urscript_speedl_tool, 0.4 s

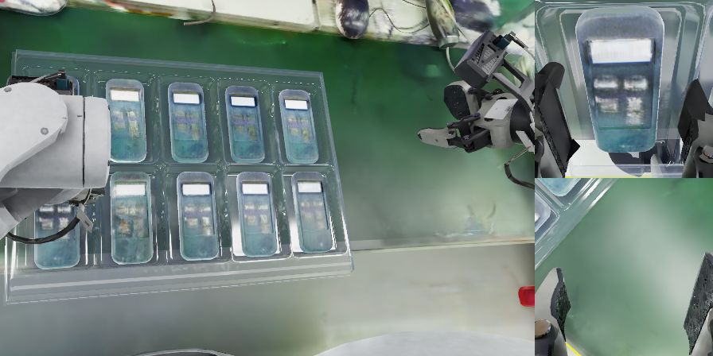R 438 536 318, -45 82 35, 62 0 79, 75. L -47 662 189, -1 99 11, 99 0 12, 64. Camera 704, 31 89 33, 94 -33 0

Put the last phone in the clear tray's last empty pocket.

speedl(in_tool([0.000, 0.000, 0.000, 0.00, 0.00, 0.00]), a=5) # right
rq_move(95) # right
speedl(in_tool([0.021, 0.001, -0.138, -0.02, 0.01, 0.00]), a=5) # left
rq_move(94) # left
